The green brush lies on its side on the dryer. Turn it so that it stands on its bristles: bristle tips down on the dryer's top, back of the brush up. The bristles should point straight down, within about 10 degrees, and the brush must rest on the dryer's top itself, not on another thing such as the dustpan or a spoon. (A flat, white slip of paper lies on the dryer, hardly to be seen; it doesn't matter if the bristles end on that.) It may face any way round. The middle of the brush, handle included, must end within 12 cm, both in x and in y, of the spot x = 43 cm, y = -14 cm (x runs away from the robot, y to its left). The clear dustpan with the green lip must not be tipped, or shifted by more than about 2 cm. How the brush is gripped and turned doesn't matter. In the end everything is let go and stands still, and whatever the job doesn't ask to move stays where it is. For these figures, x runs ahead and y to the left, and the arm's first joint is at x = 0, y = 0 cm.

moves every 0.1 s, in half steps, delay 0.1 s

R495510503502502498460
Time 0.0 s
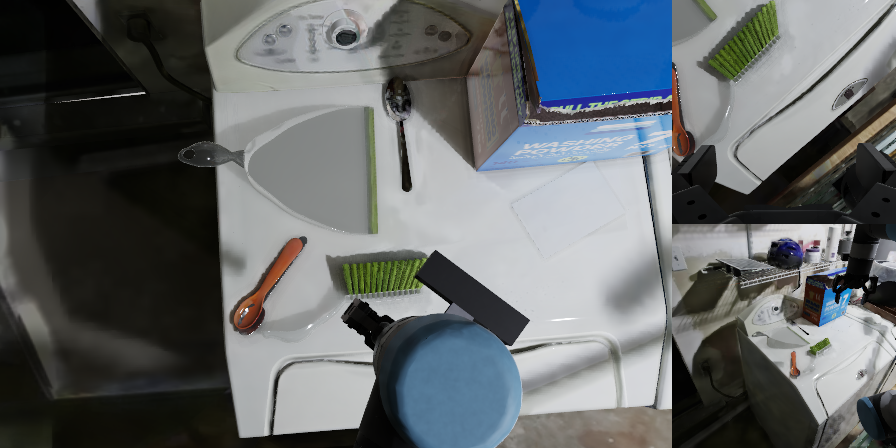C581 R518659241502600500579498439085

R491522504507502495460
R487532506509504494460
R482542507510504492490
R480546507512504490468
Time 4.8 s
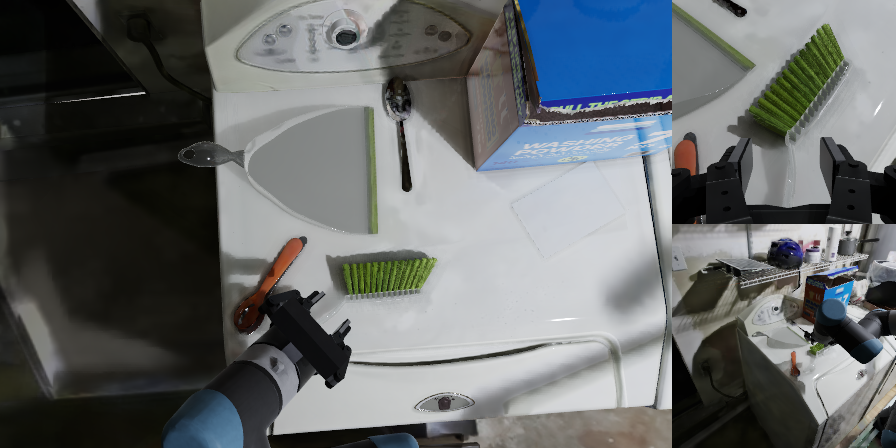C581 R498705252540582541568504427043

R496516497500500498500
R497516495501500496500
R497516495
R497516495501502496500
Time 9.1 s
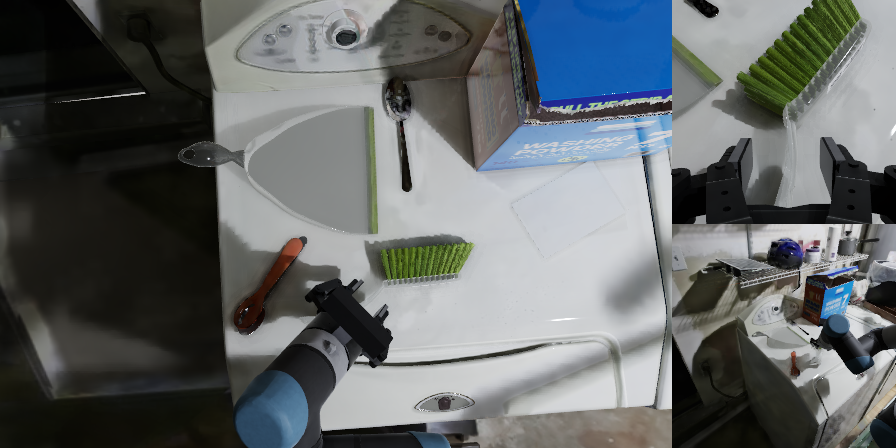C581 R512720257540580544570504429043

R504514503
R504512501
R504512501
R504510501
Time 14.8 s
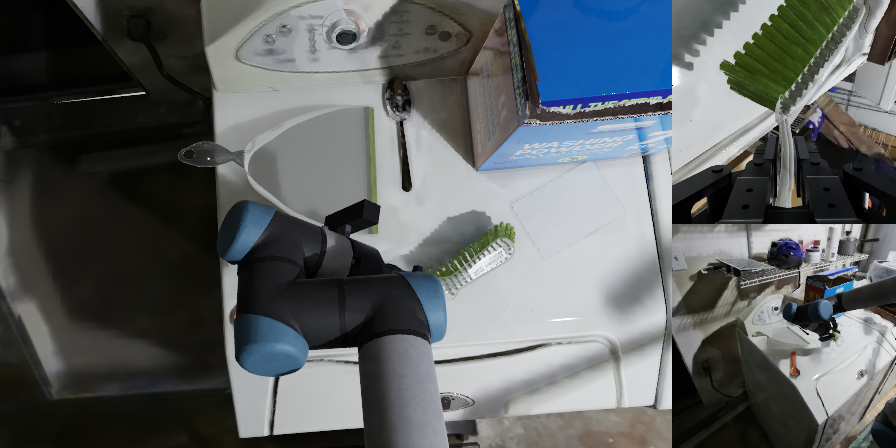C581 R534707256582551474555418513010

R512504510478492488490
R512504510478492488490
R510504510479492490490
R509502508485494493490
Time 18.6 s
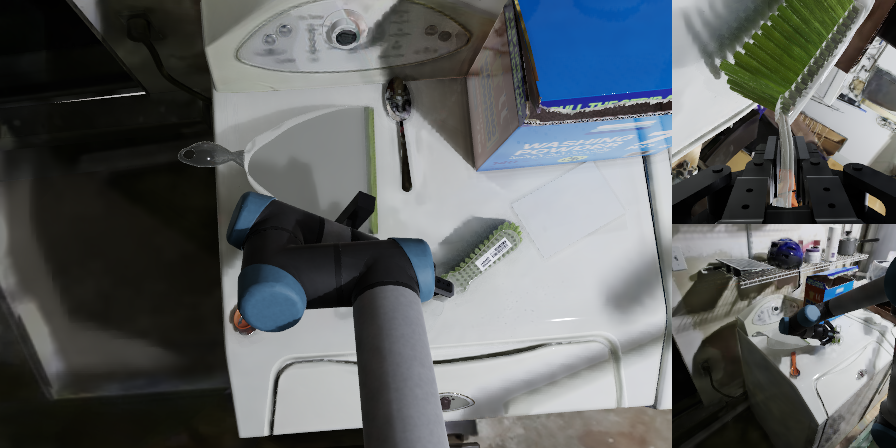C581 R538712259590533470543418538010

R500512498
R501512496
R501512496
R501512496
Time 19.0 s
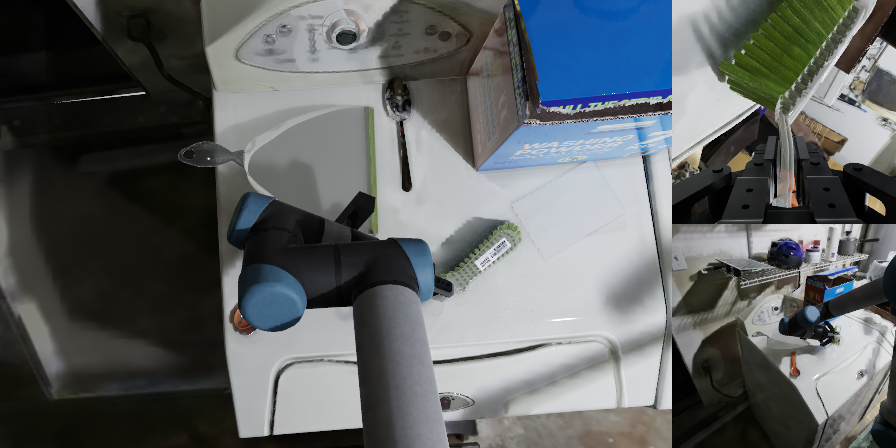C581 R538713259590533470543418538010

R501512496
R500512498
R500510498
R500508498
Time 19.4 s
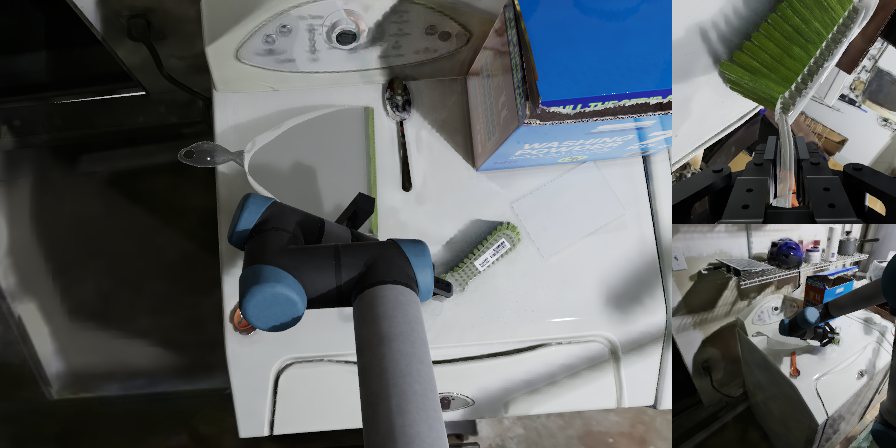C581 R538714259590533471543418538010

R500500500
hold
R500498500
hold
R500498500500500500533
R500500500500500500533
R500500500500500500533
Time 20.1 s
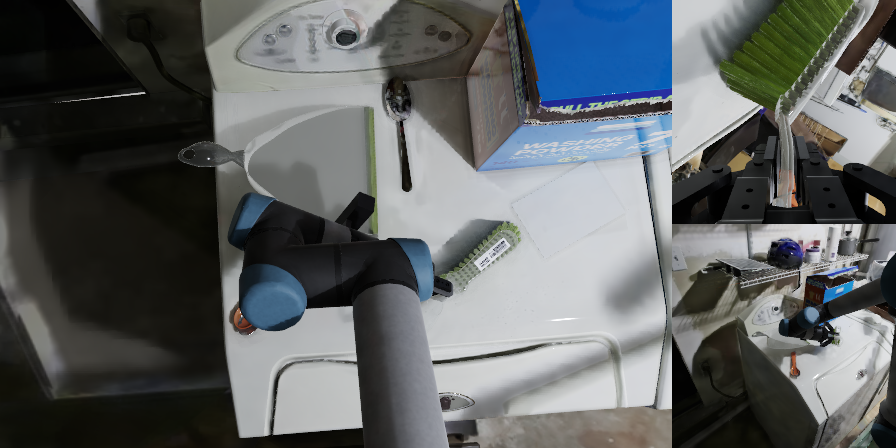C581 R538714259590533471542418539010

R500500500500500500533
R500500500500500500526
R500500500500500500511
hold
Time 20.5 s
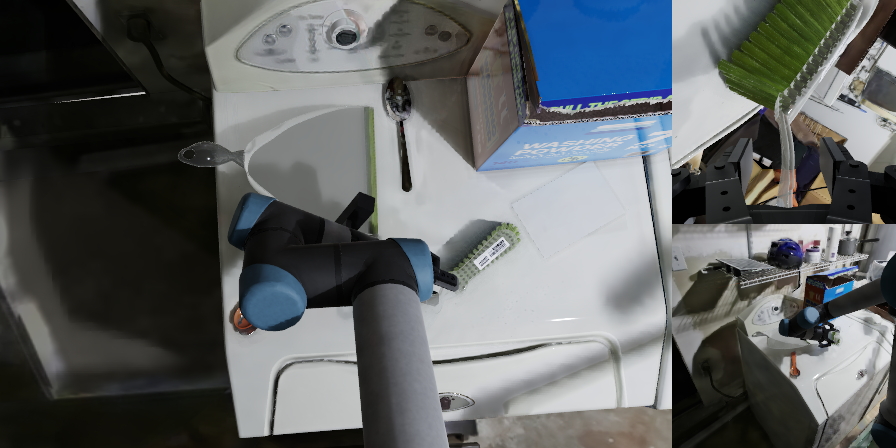C581 R538714259590533471542418539043

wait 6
R489496504
R478494510
R469490515
R462490517
R467492514
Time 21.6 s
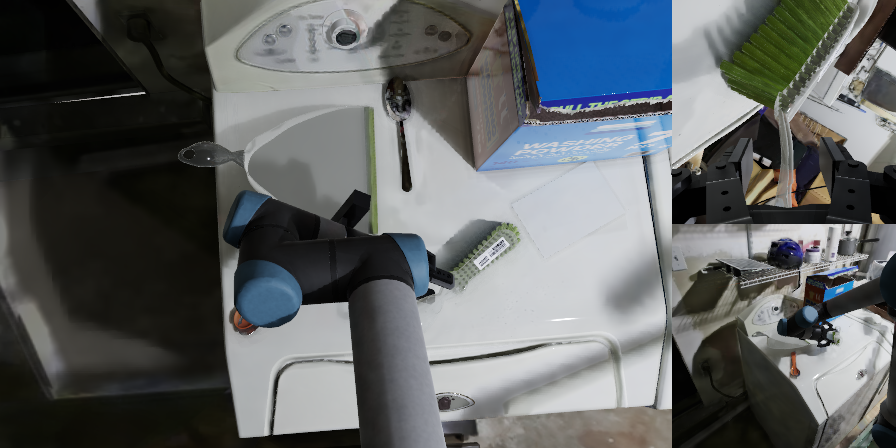C581 R536713260590533471542418539042

R467490516
R466488518
R466488520
R466486520
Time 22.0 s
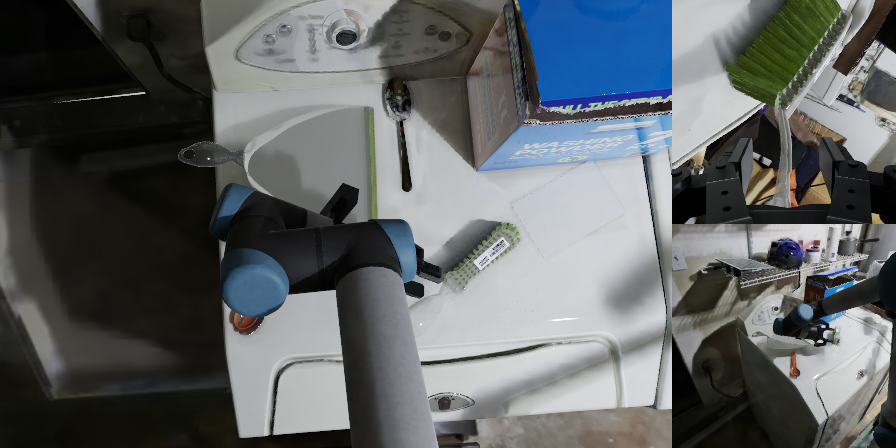C581 R532712262590533471542418539042

R468488520
R470488519
R473490515
R463470524
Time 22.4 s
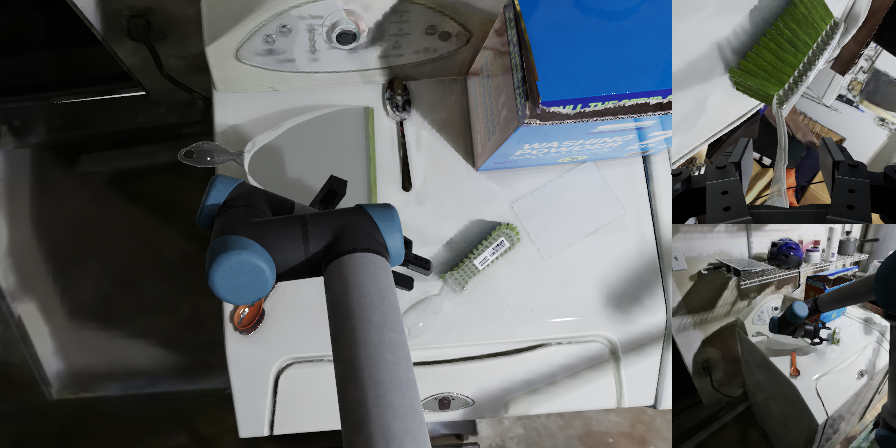C581 R528710264590533471542418539042

R453450532
R460454529
R470464521
R481480513
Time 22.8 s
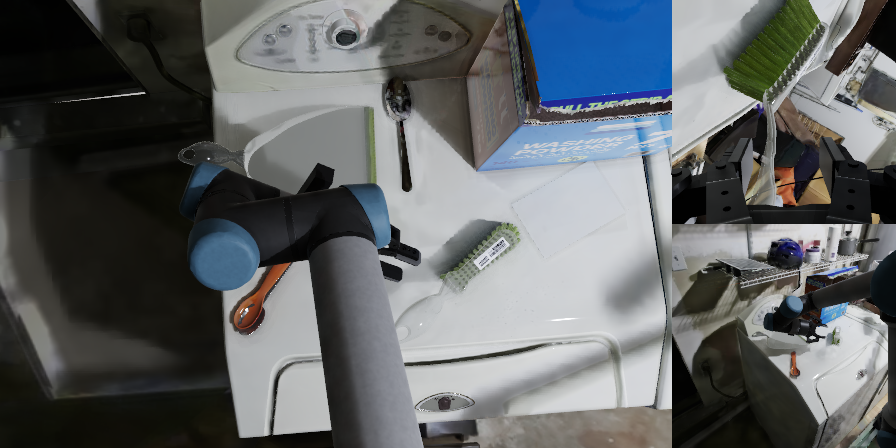C581 R524706267590533471542418539042

R491490506
R495496503
hold
hold
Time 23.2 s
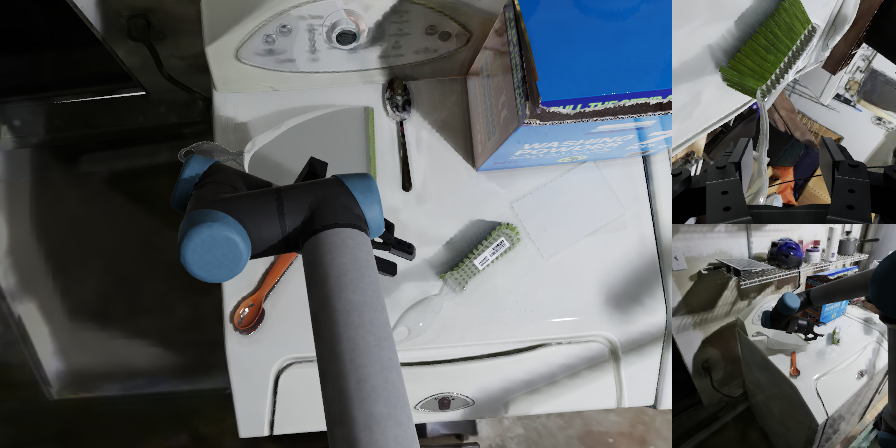C581 R522704269590533471542418539042

hold
hold
hold
hold
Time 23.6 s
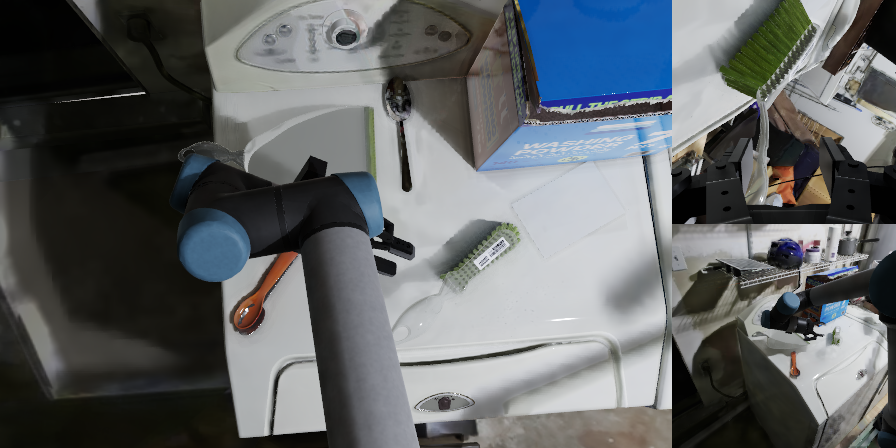C581 R522704269590533471542418539042

hold
hold
hold
hold
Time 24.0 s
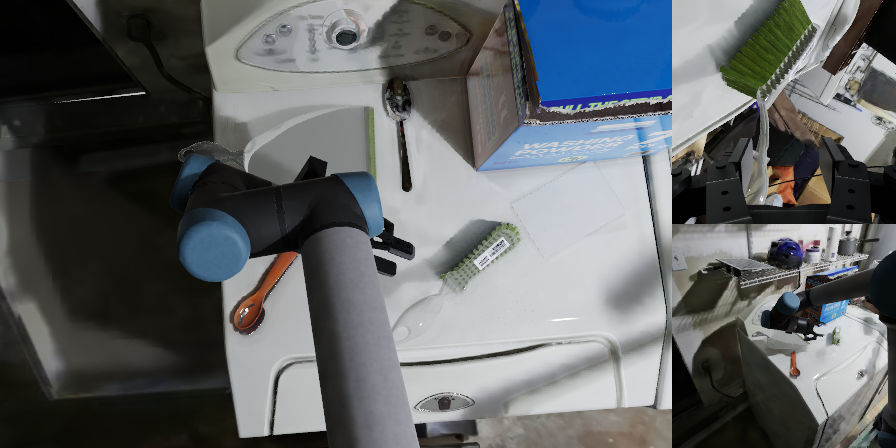C581 R522704269590533471542418539042

hold
hold
hold
hold
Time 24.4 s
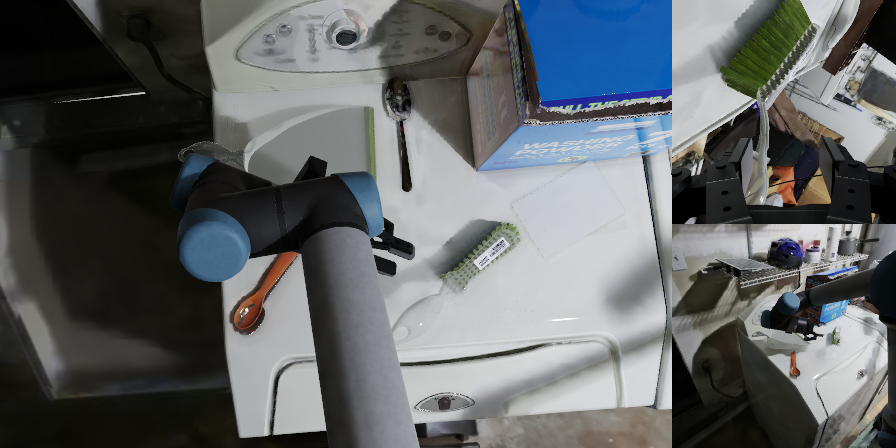C581 R522704269590533471542418539042

done
